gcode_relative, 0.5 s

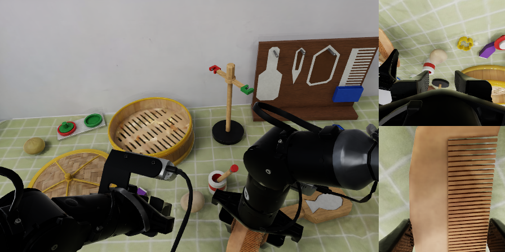R 230 -56 56, 0 8 -100, -47 -88 -7, 54. L 252 106 124, 51 -38 -77, 42 89 -16, 41. Camera 18 20 539, 71 4 -70, -1 -100 -7

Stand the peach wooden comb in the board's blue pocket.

T1 G91 G1 X48.4 Y-58.6 Z72.0 A9.7 B-17.6 C-6.7 S42.9
T2 G91 G1 X0.0 Y0.0 Z0.0 A0.0 B0.0 C0.0 S39.7
